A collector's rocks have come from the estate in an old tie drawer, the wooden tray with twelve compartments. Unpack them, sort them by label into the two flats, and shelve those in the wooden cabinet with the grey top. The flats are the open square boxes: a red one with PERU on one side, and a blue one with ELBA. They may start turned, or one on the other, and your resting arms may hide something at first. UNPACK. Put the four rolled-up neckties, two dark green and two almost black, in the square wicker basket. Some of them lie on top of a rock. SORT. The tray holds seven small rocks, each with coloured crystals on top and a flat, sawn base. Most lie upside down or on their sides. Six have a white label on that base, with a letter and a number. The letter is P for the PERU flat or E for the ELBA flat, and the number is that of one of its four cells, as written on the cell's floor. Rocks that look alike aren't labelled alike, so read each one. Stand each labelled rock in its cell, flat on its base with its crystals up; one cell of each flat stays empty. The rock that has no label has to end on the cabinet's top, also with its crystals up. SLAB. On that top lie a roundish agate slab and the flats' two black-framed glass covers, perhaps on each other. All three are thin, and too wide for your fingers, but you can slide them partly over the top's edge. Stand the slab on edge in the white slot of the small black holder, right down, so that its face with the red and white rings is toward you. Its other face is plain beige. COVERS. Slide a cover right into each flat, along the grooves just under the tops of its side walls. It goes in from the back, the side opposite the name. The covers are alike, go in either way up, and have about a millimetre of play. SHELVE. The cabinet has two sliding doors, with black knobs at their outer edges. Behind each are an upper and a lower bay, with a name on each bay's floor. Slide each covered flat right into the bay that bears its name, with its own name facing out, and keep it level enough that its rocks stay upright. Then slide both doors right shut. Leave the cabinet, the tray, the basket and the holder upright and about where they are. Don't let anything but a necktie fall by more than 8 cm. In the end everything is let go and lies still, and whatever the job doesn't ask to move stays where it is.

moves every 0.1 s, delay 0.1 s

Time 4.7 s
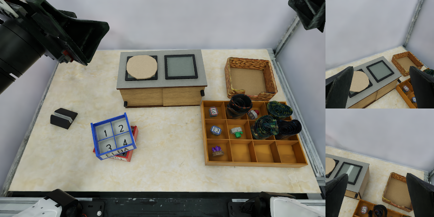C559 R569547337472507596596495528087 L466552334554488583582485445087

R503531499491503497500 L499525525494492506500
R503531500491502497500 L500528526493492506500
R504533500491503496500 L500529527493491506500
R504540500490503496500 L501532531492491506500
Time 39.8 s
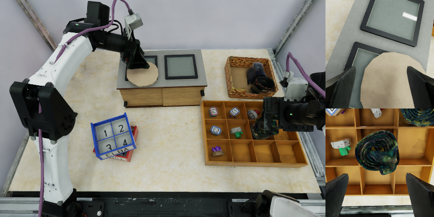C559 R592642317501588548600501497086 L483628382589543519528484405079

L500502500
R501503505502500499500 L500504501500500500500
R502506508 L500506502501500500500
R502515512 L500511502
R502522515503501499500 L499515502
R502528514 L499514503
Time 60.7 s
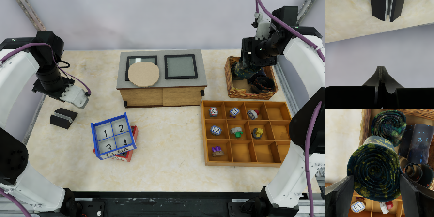C559 R584636380494579561600501509064 L397635348472596505469496405000

R500501498 L493506499492502509500
R500501498 L494500499495502508500
R500501498 L495498500495502507500
R500502498 L496499500495502507500
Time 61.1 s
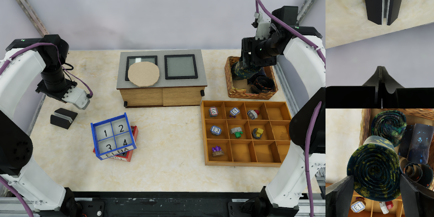C559 R584636380494579561600501509064 L396638348470595500469490405000

R500502498 L497501500494502507500
R500501498 L497502499494502507500
R500502498 L496499497496502507500
R500501498 L496495497498502507500
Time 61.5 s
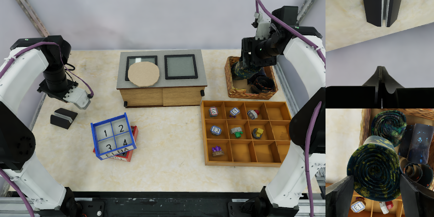C559 R584636380494579561600501509064 L396641349470595496469486406000

R500501498 L497493497498502507500
R500501498 L497493497498502507500
L497494497498502506500
L498494498499502505500
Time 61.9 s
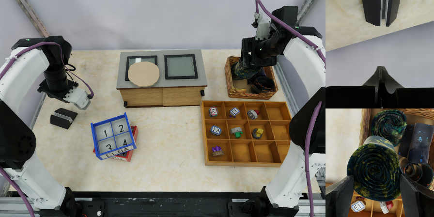C559 R584636380494580560600501509064 L395640349467594496469485406000

L498496498499501504500
L498497498
L499498498
hold
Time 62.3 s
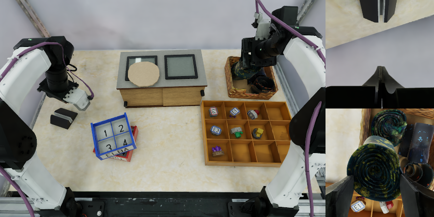C559 R584636380494580560600501509064 L395639348464593495468483407000

hold
hold
R500503499497500499490 L503500498502497498500
R501505499494500499490 L505500496503494497500
R501509499488500499490 L510501493506487495500
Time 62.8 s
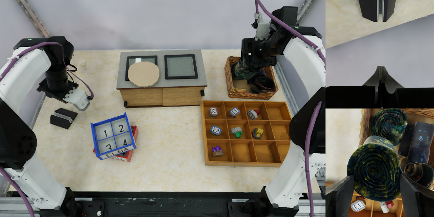C559 R584637379494581558600502509064 L395639348463593495469483406000

R502513502483500498490 L514501489508482493500
R502525502482500498490 L519502486511477491526
R501537495480500498490 L521504483511474490526
R500545491484499498490 L522506482511472489522
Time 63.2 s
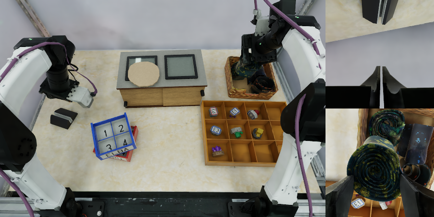C559 R585639382495587549600502508064 L397638346467594498485492401024

R500543496490499498490 L522508483512472488500
R500540500495499498490 L522509483512471488500
R499540502497499499490 L522508485513471488500
R499533504 L523507488514471488500
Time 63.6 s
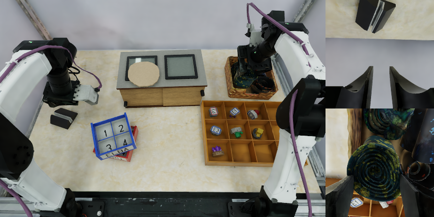C559 R585650378495592539600502507064 L402638339474596499509501400025

R499525506500498499490 L523508490514471488500
R499515507 L524508490514471487500
R499508508 L524508491514471487500
R499508507501499499514 L524508491514471487500
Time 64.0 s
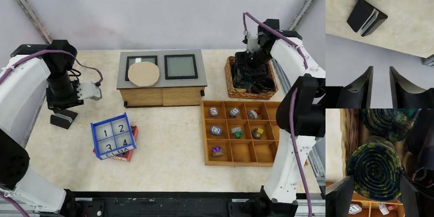C559 R585654378495592539600502507064 L406639335480598504534511407025

R499508505501499499512 L524508492514471488500
R498509504500499499511 L524508492514471488500
R498509501 L525508493515472487500
R498501497497499500500 L525508494515471487500
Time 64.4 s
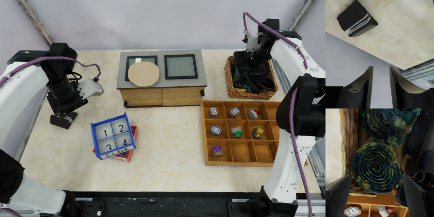C559 R586654380496591541600502507075 L411640330485598511557518420025

R498493494496499500500 L525507495515471487500
R496478496497499500500 L524507497514472487500
R494464498499498501500 L523508497514474488500
R493464499 L520508499512479489500
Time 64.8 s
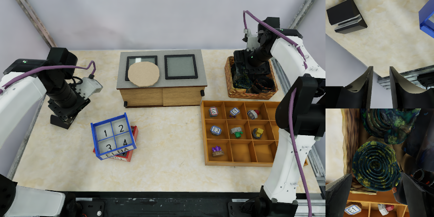C559 R585650380495591541600501508075 L415640325488597519576521439025

R482467496500495503500 L519507500511480490500
R471475492499493505500 L518506502511480490500
R465480490499491506500 L518506502511481490500
R457477491501489508500 L518506501510481490500
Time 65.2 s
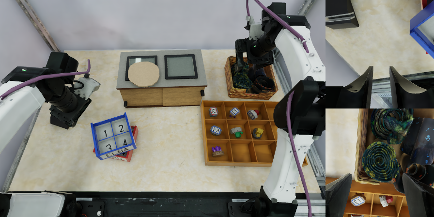C559 R581641381493590544599502512075 L419641322489596525586521455025

R454471494504488509500 L517505501511482491500
R453465495507488510500 L517505501511482491500
R462464496507490509500 L515506502509485492500
R461460496509490509500 L513505503509485492500
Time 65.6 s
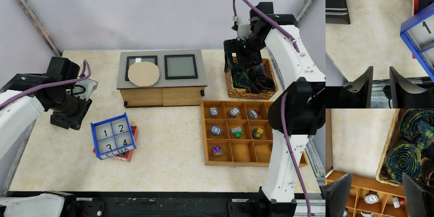C559 R568639381482589543597508522075 L423642319491595530593519469025

R459458497510490510500 L513505504509484493500
R454456498511488511500 L513506502509483493500
R460460499511490510500 L511505504509486494500
R458461500511489510489 L510504504509485494500
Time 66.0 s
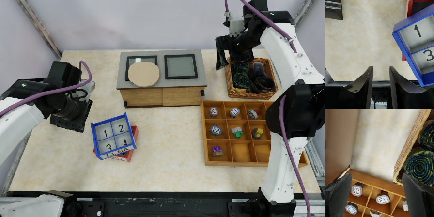C559 R558634380473585545594513532075 L426642317491594533597515482025

R457461501512489511489 L510504504510484494500
R452460500512488512493 L512505503510482494500
R459463500511489511500 L510504504509485495500
R457463499512489511500 L510504504509484494500
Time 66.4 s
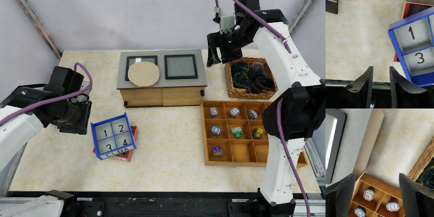C559 R547630381463580547589517542065 L428642315490592538599512495025

R456463499512489512500 L510504504509484494500
R451462499513487512500 L511505503510482494500
R458466498511489511500 L510504504509485495500
R455469497510488512500 L509504505509484495500
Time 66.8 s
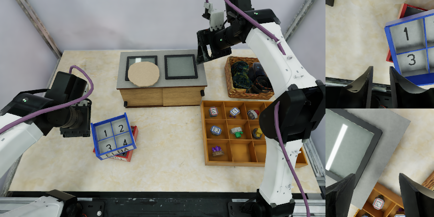C559 R535626381452573548583520552065 L431643313489590541599509508025

R455470497510488512500 L509504504509484495500
R451470497511487513500 L510505503510482494500
R458472497509489512500 L509504504509485495500
R456474496509488512500 L507503506508487495500
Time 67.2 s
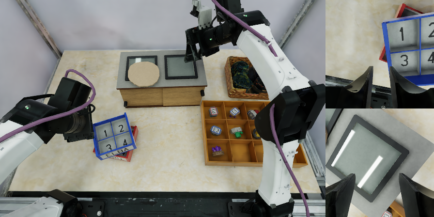C559 R523624382442566548576522562065 L434643311486589544598505521025

R455475497510488512500 L506503507507489496500
R450476498511487513500 L506504507506489496500
R457480498508489512500 L505504506506492497500
R455482497508488512500 L504504507505494498500
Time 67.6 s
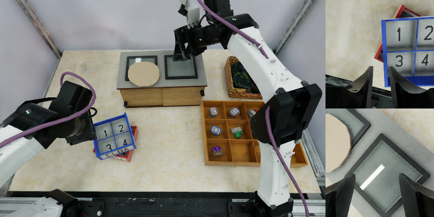C559 R512621381433558546567521571065 L435643311485587546596501529025

R454486499508488513500 L502504507504496499500
R449490500508487513500 L502504508503497499500
R456496500505489511500 L502504508503497499500
R456502499504488510500 L502504508503498499500
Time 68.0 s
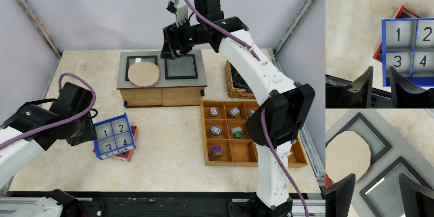C559 R500618382424548543558520579065 L435643311484587547595500531025

R460501500504489510500 L502504508503498499500
R463496501506490511500 L501503506
R465493500506490510500 L501501504
R473490499505492509500 L500501502
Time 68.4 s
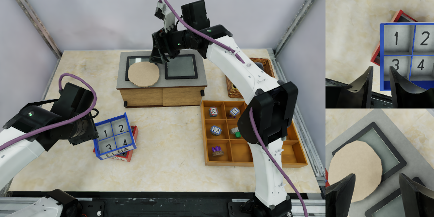C559 R491621382418542539550520584065 L436644312484586549595499532025

R480497500503494507500 L500501501
R485501501503495506500
R487503501502496506500
R487507499501496505500
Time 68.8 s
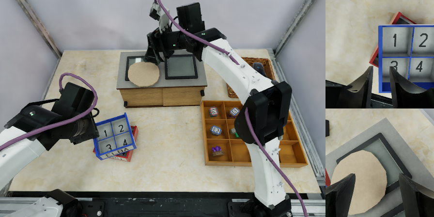C559 R487621383415538538546518587065 L436644313484586549595499532025

R489509497499496504500
R490508497499497504500
R492509496498497503500
R493510496497497503500
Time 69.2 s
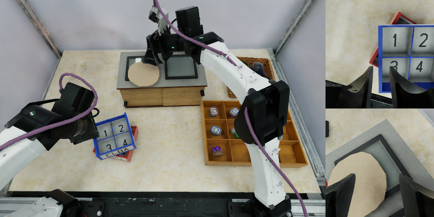C559 R486624383415537537546517587065 L436644313484586549595499532025

R494505496498497503500
R494502496498498503500
R494502496498498503500
R494501496498498502500
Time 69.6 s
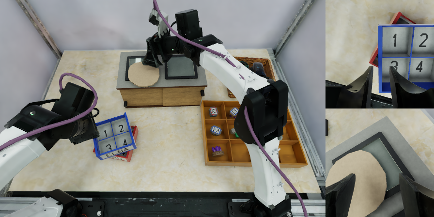C559 R486625383415537537545518587065 L436644313484586549595499532025

R494499496498498503500
R494499496498498503500
R495499497499498502500
R496500497
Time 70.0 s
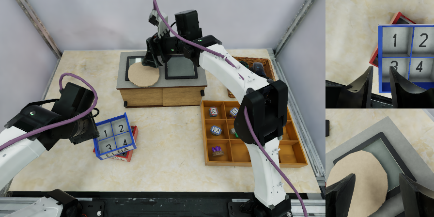C559 R485625383414536536544519588065 L436644313484586549595499532025

R498501498
R499502499
hold
R501502501
